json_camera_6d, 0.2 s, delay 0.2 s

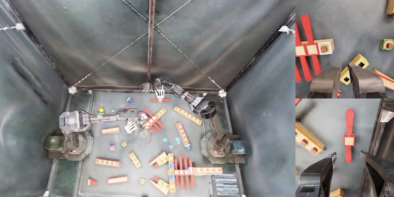R 81 -23 1263, -2 46 89, -4 -89 46, 40. L -71 189 1157, 1 47 88, -78 55 -28, 11. Camera 1235, 2 -43 -90
{"right": {"position": [0.081, -0.023, 1.263], "rotation": [-0.999, 0.023, -0.037, -0.037, -0.888, 0.458], "gripper": 0.040}, "left": {"position": [-0.071, 0.189, 1.157], "rotation": [0.620, 0.691, -0.372, -0.784, 0.553, -0.281], "gripper": 0.011}}

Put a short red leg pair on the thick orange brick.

{"right": {"position": [0.069, -0.015, 1.291], "rotation": [-0.999, 0.021, -0.043, -0.038, -0.901, 0.432], "gripper": 0.040}, "left": {"position": [-0.071, 0.190, 1.158], "rotation": [0.618, 0.692, -0.373, -0.786, 0.550, -0.283], "gripper": 0.011}}
